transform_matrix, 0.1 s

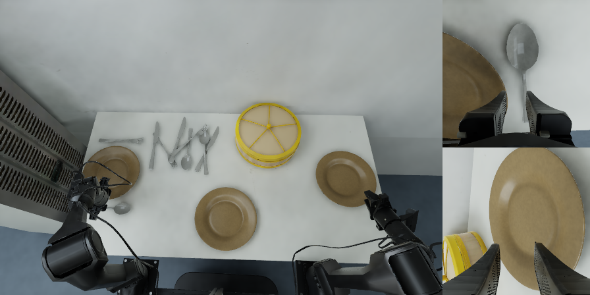R 247 -488 102, 81 10 -57, -54 -23 -81, 28. L 236 446 57, 4 19 -98, -99 11 -2, 25. Camera 12 -1 990, 43 2 -90, 1 -100 -2
right matrix: 0.210 -0.541 0.815 0.247 -0.969 -0.227 0.099 -0.488 0.131 -0.810 -0.571 0.102; gripper: 0.028
left matrix: -0.106 -0.993 0.044 0.236 -0.975 0.113 0.190 0.446 -0.193 -0.023 -0.981 0.057; gripper: 0.025

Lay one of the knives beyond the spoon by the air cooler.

right matrix: 0.211 -0.541 0.814 0.247 -0.969 -0.227 0.100 -0.488 0.131 -0.810 -0.572 0.102
left matrix: -0.307 -0.948 0.084 0.269 -0.933 0.317 0.169 0.428 -0.187 -0.027 -0.982 0.074; gripper: 0.026
